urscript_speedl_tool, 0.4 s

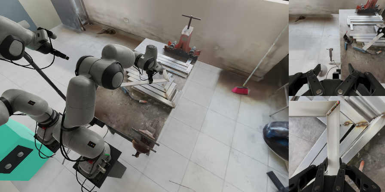R 47 863 751, 0 100 0, 13 0 -99, 39. L -550 560 708, 25 86 44, 87 0 -49, 89. Camera 971, 0 83 56, 100 0 0

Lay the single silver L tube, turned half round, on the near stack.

speedl(in_tool([-0.013, -0.067, 0.005, -0.02, -0.01, 0.72]), a=5) # right
rq_move(170) # right
speedl(in_tool([0.000, 0.000, 0.000, 0.00, 0.00, 0.00]), a=5) # left
rq_move(0) # left
